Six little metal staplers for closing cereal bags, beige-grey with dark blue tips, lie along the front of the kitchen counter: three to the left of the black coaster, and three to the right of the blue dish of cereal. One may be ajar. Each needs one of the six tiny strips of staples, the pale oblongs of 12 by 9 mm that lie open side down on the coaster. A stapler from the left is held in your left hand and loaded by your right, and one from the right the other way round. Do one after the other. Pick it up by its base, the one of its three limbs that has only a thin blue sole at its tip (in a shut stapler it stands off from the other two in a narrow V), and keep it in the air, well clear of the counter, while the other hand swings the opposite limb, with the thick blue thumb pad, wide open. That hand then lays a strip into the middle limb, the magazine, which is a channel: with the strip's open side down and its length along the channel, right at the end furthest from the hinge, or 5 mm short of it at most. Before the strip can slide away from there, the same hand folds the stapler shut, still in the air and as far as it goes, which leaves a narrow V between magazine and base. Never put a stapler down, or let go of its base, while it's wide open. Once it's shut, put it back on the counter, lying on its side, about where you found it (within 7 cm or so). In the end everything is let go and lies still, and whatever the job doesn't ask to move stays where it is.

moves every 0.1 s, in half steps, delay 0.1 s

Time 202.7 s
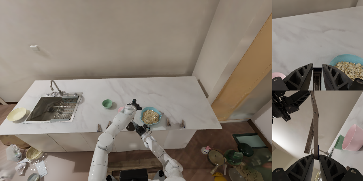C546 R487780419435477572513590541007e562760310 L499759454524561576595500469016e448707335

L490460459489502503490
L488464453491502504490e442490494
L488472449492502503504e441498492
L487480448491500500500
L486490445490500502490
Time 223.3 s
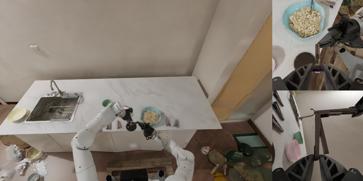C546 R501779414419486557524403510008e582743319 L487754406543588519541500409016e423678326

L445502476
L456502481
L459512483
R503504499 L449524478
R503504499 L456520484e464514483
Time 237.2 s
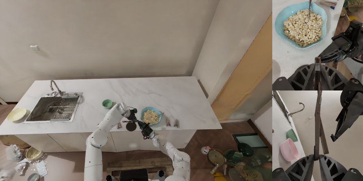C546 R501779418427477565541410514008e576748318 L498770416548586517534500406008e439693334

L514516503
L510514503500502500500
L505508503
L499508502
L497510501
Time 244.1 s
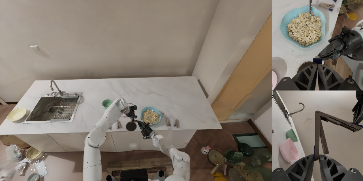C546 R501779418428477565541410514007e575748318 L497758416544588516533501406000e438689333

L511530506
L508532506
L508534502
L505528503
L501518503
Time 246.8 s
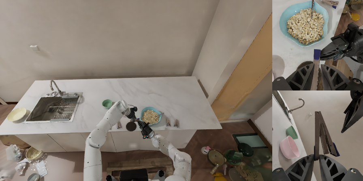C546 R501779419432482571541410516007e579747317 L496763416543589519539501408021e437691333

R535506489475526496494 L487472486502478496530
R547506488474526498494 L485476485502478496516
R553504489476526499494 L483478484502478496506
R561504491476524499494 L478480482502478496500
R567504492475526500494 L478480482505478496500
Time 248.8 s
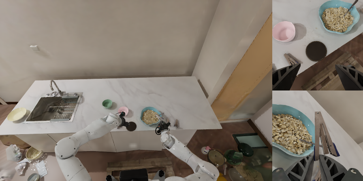C546 R559779418498541591572437530007e606733297 L473756401527585546586501448059e403682316

R568510500486518506494 L475496487503490499500
R575512499485520508494 L473498483501488498500
R568510500487518507494e503500490 L479498484501490498500
R567514501486520509494e499506493 L478498486501490498500
R569526498485522512494 L474498484501488498500
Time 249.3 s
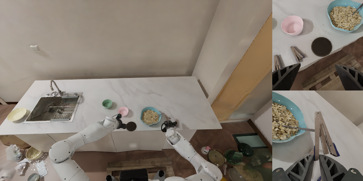C546 R576780418509552585581446524007e608731295 L466757397523584549590501457059e398682311

R556520498488518510494 L477498488503490499500
R559518499488518510494 L478498486503492499500
R568522500486522513494 L474500482501490498500
R554516501489518508494 L480500487501492498500
R550518504490520511494 L480500487501492498500
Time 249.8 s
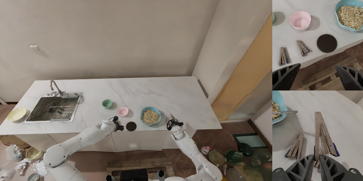C546 R591785418517562576590458514007e608732296 L460758393519583552594501465059e393683306

R559524504486526518494 L473500483501488498500
R544516503492516511494 L482498491501492498500
R536516505493516512494 L485498490501494498500
R548528503489524517494 L476498485503492499500
R554534504488530519494 L473502483503490499500
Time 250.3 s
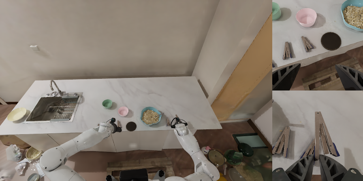C546 R602790419521572567595470501007e605733299 L455758390516583554596500472059e390684302

R545536505489530521494 L474502484501490498500
R533538506492528523494e479504532 L476500485500492500500
R530538507492528523494e478500534 L477500488500492500500
R526538507493530521494 L483500489501492498500e485516481
R514538507496528520494 L485500490501494498500e487518482
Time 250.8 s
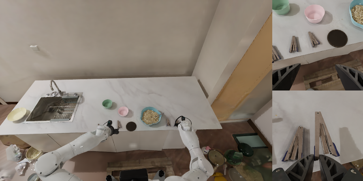C546 R613799419523581554597488477007e600736306 L448760386511583555598500479059e386686297

R500528504497516514494 L492498494
R498524504498508508494 L495496497
R499524502497506505494 L496496500503498499500
R500524500498506504494e496494512 L496496500
R500518500e500490509 L496498498
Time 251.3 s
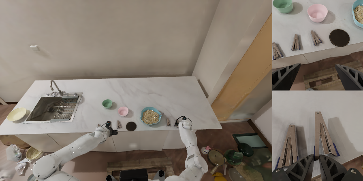C546 R614806420520584549594498465007e595738310 L446760384511582556598500481059e384688295

R507512499499504502494 L496498498
R507514499 L496498500
R500516500499504502494 L496498500
R500518500499504502494 L496498500500498500500
R501512498 L498496499
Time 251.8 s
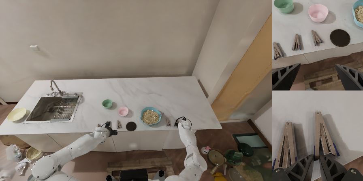C546 R614810421521585549593499462007e594738312 L446760384511582556598500482059e384688294

R501504498
R501502498 L502496501
R502504496 L499496502
R501504498
R501502498
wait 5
R501502498500500500514
R501500498500500500509
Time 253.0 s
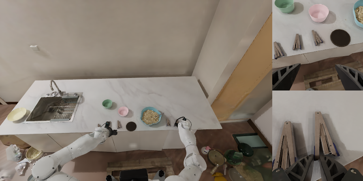C546 R614811421521585548592500461009e594738312 L445760384510582556598500482059e384688294

R497484489500500500505
R494466481
R489446469
R487434459
R486428459500498500540e548470455
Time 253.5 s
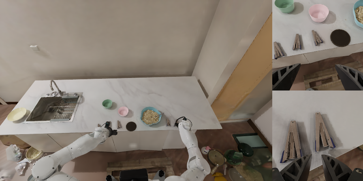C546 R612803416520585548592500461016e598737307 L445760384510582556598500482059e384688294

R488430458498498499540e546462459
R501452476500500496530
R505482494502500496511
R501500498
hold
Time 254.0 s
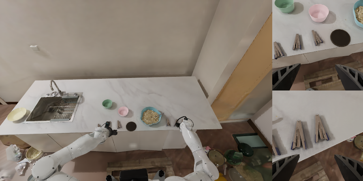C546 R610792410521586548592499461059e605733300 L445760384510582556598500482059e384688294

hold
hold
hold
hold
hold
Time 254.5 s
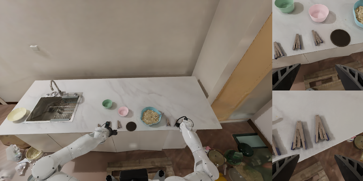C546 R610792410521585548592499461059e605733300 L445760384510582556598500482059e384688294

hold
hold
hold
hold
hold
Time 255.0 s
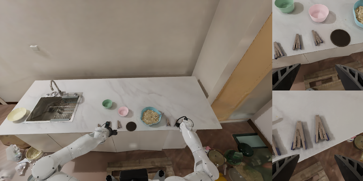C546 R610792410521585548592499461059e605733300 L445760384510582556598500482059e384688294

hold
hold
hold
hold
hold
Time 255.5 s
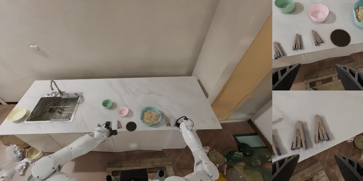C546 R610792410521585548592499461059e605733300 L445760384510582556598500482059e384688294

done
